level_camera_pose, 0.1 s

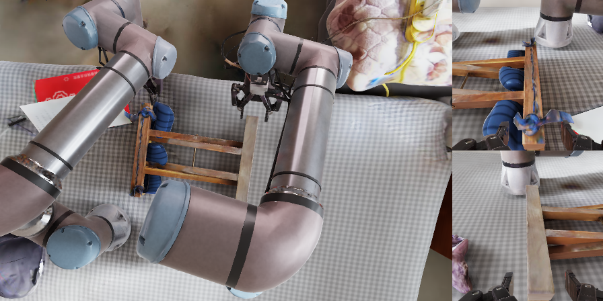R 27 892 84, -9 71 -69, -99 1 14, 65. L -300 878 132, -9 71 -70, -99 1 14, 65. Camera 995, -6 100 -2, 100 6 0
R507723271491571431401501514065 L425719283491571430401501514065

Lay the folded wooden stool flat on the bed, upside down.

R507718273492577437401501514065 L425715285492577437401501514065
